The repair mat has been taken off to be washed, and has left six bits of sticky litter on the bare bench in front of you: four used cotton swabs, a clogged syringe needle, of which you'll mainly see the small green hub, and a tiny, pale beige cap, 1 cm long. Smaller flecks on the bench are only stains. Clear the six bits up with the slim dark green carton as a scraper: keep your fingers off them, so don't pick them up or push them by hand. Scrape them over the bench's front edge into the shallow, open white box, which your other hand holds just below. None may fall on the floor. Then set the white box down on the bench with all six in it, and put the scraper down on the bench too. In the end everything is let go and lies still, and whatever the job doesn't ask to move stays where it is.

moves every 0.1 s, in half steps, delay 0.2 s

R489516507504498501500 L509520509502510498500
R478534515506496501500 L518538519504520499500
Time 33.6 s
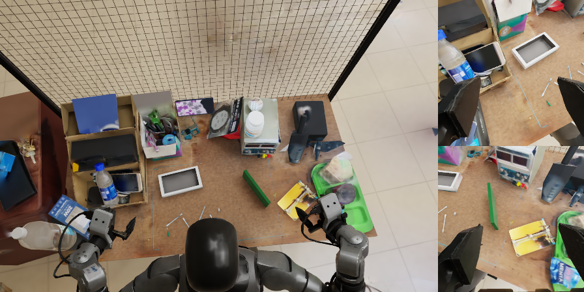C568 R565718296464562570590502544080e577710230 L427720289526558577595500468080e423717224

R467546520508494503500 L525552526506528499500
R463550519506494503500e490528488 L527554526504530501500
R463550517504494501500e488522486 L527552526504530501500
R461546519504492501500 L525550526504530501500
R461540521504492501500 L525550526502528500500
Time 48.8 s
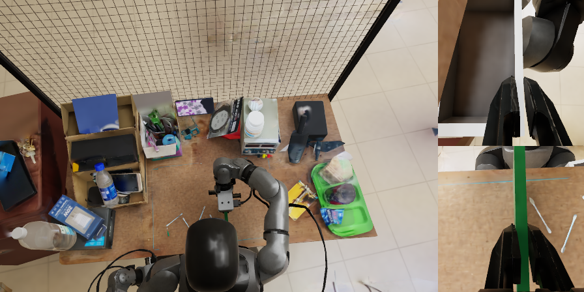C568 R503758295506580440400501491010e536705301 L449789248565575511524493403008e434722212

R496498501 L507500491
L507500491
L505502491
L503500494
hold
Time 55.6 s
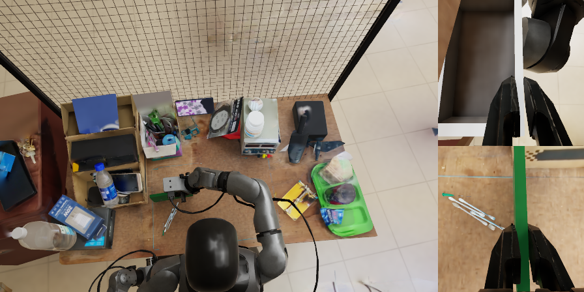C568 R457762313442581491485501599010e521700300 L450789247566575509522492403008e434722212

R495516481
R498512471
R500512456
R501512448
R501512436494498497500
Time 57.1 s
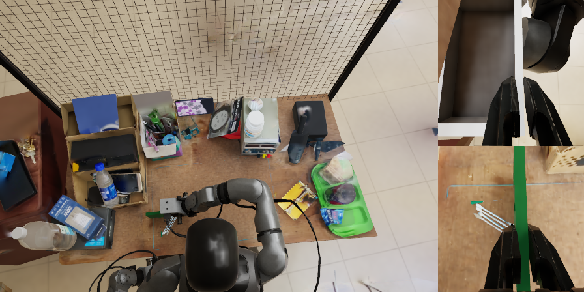C568 R455763294440580494490500600010e523704300 L450789247566575509522492403008e434722212

R505510438485492494500e496532497
R504512440487494494500e498538498
R504510440489492494500
R508510447491490493500
R507512449489490494500
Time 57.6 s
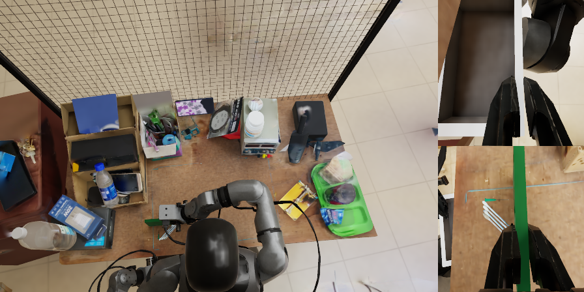C568 R455763288440579492492505600010e523707300 L450789247566575509522492403008e434722212

R507510449487492494500
R508512447487492494500
R508512443487492494500e495532493
R508510445487490494500e497536493
R508510447489490494500
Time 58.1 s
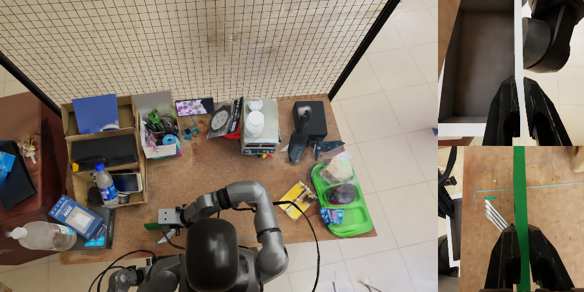C568 R454763285440579491494507600010e523709300 L450789247566575509522492403008e434722212

R508508457493488493500
R509508465495490495500
R509510465493490495500
R509510467493490495500
R509510467493490495500
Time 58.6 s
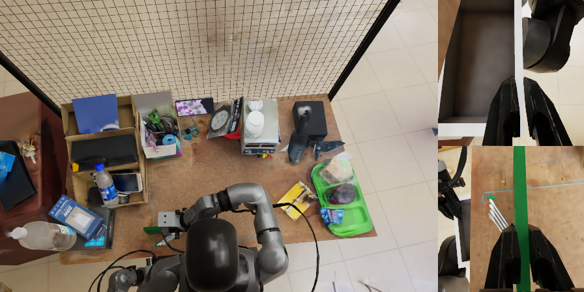C568 R454763282440579488493509599010e523712299 L450789247566575509522492403008e434722212

R509510467493490495500
R508508473495492495500
R507506481497494495500
R506506487497496495500
R506506489
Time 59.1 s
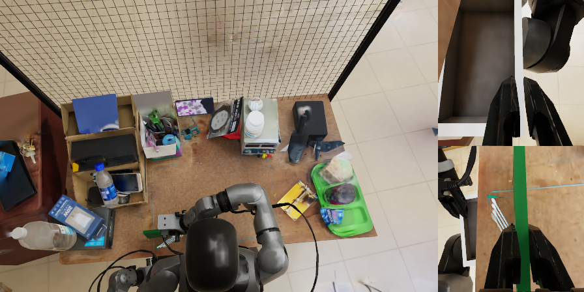C568 R454763280440579485490511599010e522713299 L450789247566575509522492403008e434722212

R506506489
R505506491
R505506491
R505504491
R505504493
R505504493
R505504493
R505504493
R505504493
R505504493
R505504493
R505504493
R505504493
R505504493
R506506485 L506500499
R507506479 L510500499500498500493
R508506471 L514502498
R509506467494498497500 L514502498500496500493
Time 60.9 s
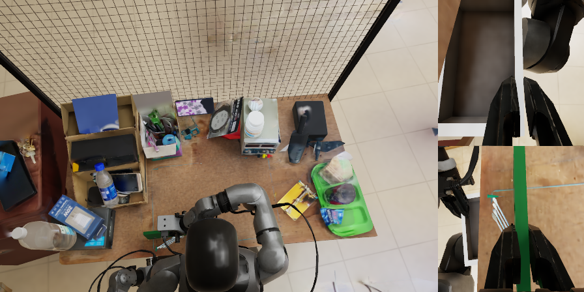C568 R455764279441579486490511599010e522714299 L451788247566575509523492403008e434722212

R509506465494496497500e499530492 L510502497
R506506469e499534490 L504502499
R509506467
R505504477
R505502478
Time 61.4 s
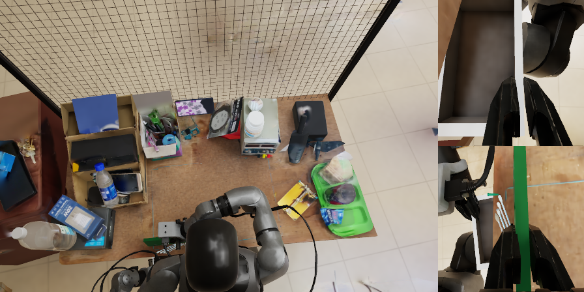C568 R456765272442579483489514598010e522718298 L453789247566575510524493403008e435722211

R505500477496500499500
R506502473494498499500e499526490
R503500476494498499500e500528488
R502500486
R501498496
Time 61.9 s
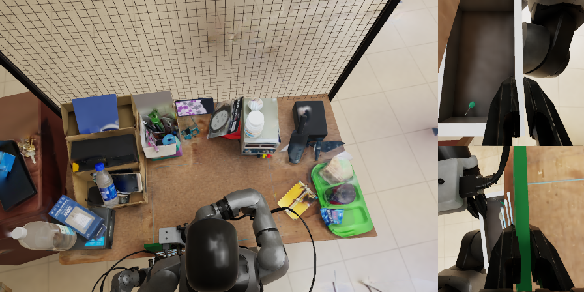C568 R457765267443579479488517598010e521721296 L453789246566575510524492403008e435722211

R499498496500500500500
R499498494
R501498490e499518490
R502500486496500499500e500524488
R502498488
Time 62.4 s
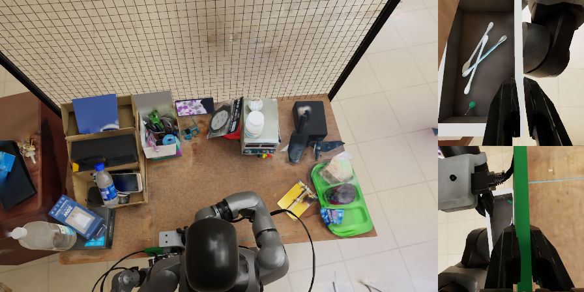C568 R457765265444580478487518598010e521724295 L453789246566575510524492403008e435722211

hold
hold
hold
R498498502
hold
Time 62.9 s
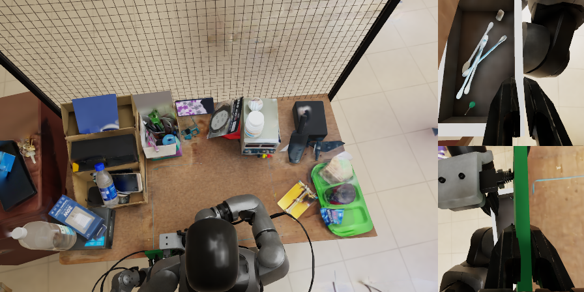C568 R458765264444580477487519597010e521726294 L453789246566575510524492403008e435722211

R497492504 L482500497500498500493
R499484506 L462500495500496500493
R503478510504502501500 L446498494
R504474517503502505500 L442498496502494500493
R515478524505504505500e520502505 L445498492498498500493
R522482527e528506504 L445500486496502499493
R529486536506504503500 L455498477496508499493
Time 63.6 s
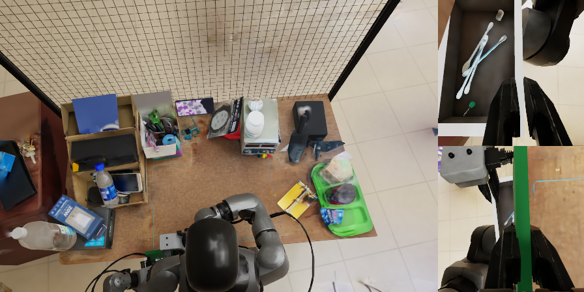C568 R460762264445580477484517597010e523725295 L443789245566575511526491404008e432723214

R537488542508504503500 L464498467494510497493
R541490540508504503500 L474494458494514501493
R541490538508504503500 L478492456493516503493
R539490538508502503500 L485486466494514511493
R539490540507504505500 L487484476494510517493
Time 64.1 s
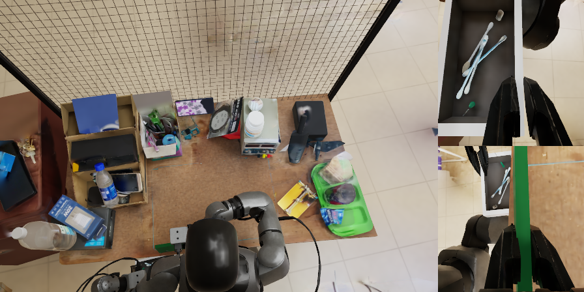C568 R470761270445581480485514598010e532725296 L437789238566575503518488402008e430722216

R535492539507504505500 L489480490495508522493
R533492541509504505500 L490480501497508524493
R531492539510504503500 L492478503496508526493
R533492541510504503500 L492478503496506528493
R529492536508504503500 L492478503496506528493
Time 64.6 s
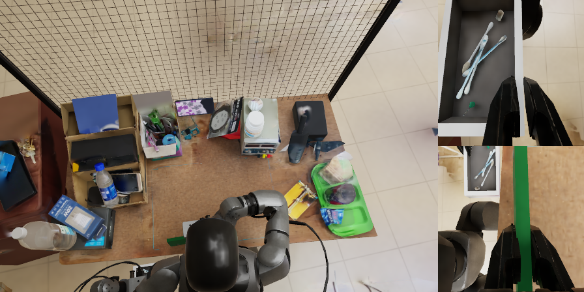C568 R478760275444581482484511598010e541724296 L436785234556583496514486402008e431715213

R523492536508504503500 L490478503496506530493
R520492531508504503500 L490474501496508532493
R520494531508504503500 L488470498495508534493
R522494531508506503500 L488470500496508530493
R522494533507506505500 L490470501497506524493
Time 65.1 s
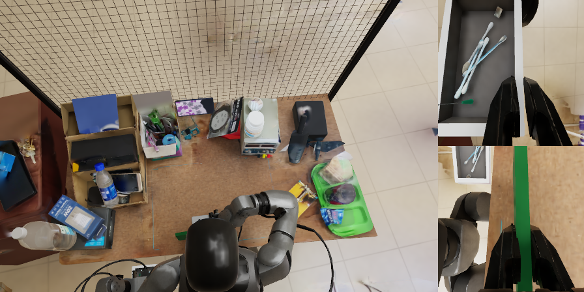C568 R484759279444581483483509598010e549722295 L435779234538592491513485402008e435707208

R520492533507504505500 L492468503501502508493
R518492533507504505500 L493466503505500495493
R518492533509504505500 L497462506511500479493
R520492533510504503500 L499460506514498470493
R520492533510504503500 L499458506515498466493
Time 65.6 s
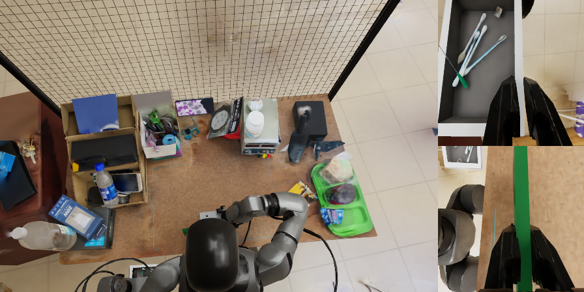C568 R490759283444581485484507598010e556720292 L435773234535593491511487402008e437702207

R520492533507504505500 L499456506515498466493
R520492533507504505500 L502456516515498466493
R518492533509504505500 L505456525515498466493
R520494533510502503500 L511464548512498471493
R524498534510502503500 L515470567511496477493
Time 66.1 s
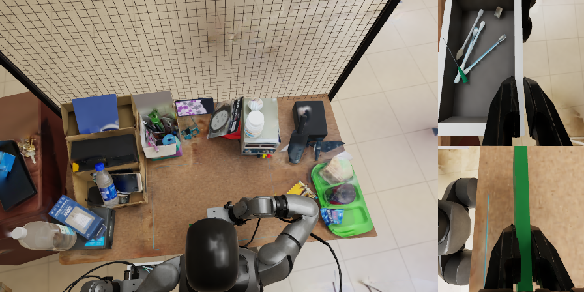C568 R495759287443581487484505599010e563716288 L436763238560580500507495400008e432700212

R524500534510502503500 L517484579508494487493
R524502534508504503500 L520494584507496493493
R516502529508502503500 L517500569
R516504531508504501500 L517504569
R516506529508502501500 L516506571
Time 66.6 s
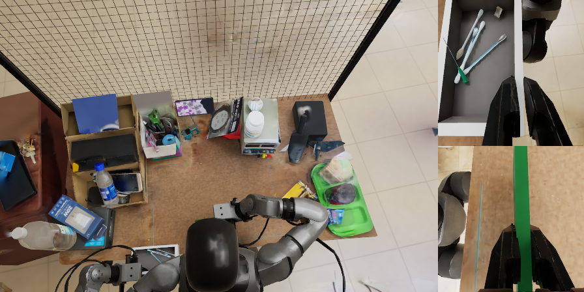C568 R499760290442581488484504599010e567714285 L440762252566575503507498400008e426699219

R516506527508504501500 L513506562
R513508524508504501500 L512510556
R509508521506502501500 L511514550
R509508521506502501500 L512514546
R509504521506504501500 L506510529
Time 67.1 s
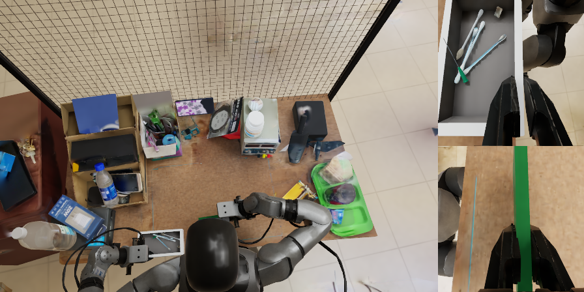C568 R501762292442580488484503599010e569714283 L443764263566575503507499400008e422700225

R509504520506504501500 L505510523
R507504519506502501500 L503512521
R508504517506502499500 L501514520
R508504517506502499500 L500512516
R506502515506504499500 L500510514
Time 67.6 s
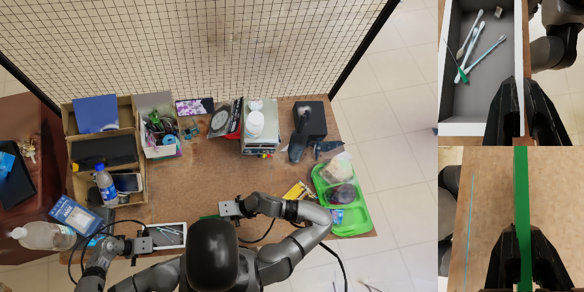C568 R502763293441580488484503599010e569715282 L445767267566575503507498400008e419702230

R506504517506504501500 L498510512
R504504515506502501500 L499512510
R504504515506502501500 L499512508
R504502517508502501500 L499508506
R502500514506502501500 L497504506
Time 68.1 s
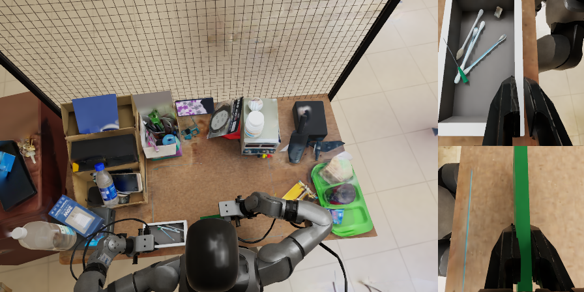C568 R503765293442580488485503599010e570715282 L445770269566575504509498400008e418703233

R502500516508502501500 L497500506
R502498514506502501500 L497500506
R502498514506502501500 L497500506
R503498510 L497500506
R503498508 L497500506
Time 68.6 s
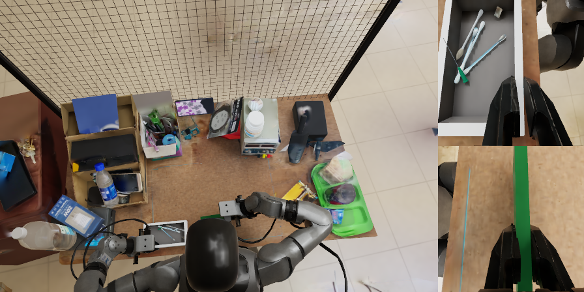C568 R502765293441580489485502599010e570715282 L445770269566575504509498400008e418703234

R503498507 L497500504
R501500504
hold
hold
hold
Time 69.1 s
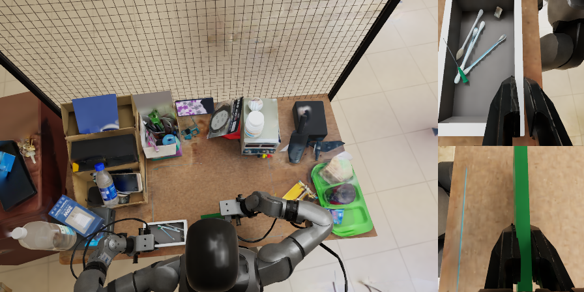C568 R503765294441580490485501599010e570715282 L445770269566575505508499400008e418703234

hold
R500500500500500500521 L500500500502500500520
R500500500500500500521 L500500500500500500520
R500500500500500500514 L500500500500498500515
hold
hold
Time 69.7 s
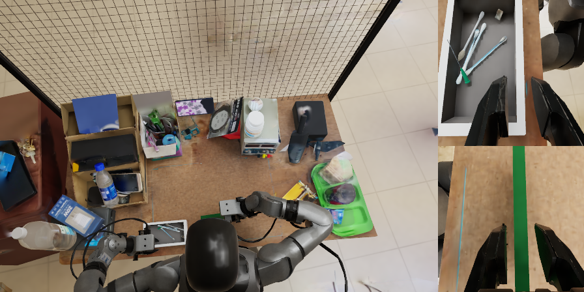C568 R503765294441580490485501599030e570715282 L445770270566575505508500400026e418703234

hold
hold
R504482501 L498484500
R506466501500500502500 L494466499500500498500
R508454499 L492452503503500496500
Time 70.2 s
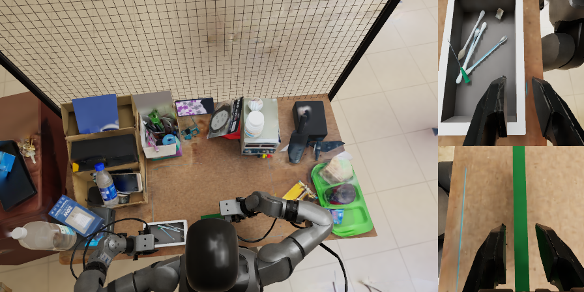C568 R503763295442581492486499599030e571713281 L445769269566575505509499400026e419702233

R507452493497498506500 L491448507503502494500
R511448495497500508500 L489446507503502494500
R513442496497500510500 L485442506503500492500
R517432496496498512517 L477434505503500490523
R523426497496498514517 L469428504504500488523
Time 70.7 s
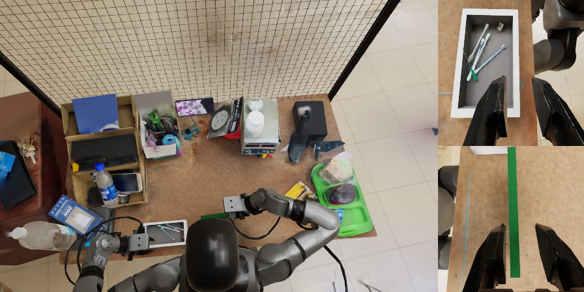C568 R506754296439579493487499599030e573707278 L443760269568573505509498400026e420701229

R514448498496498512510 L475450505505498493513
R501474496497498510500 L487472506505498497500
R495494495495498505500 L495492503
L497496504
L498498502
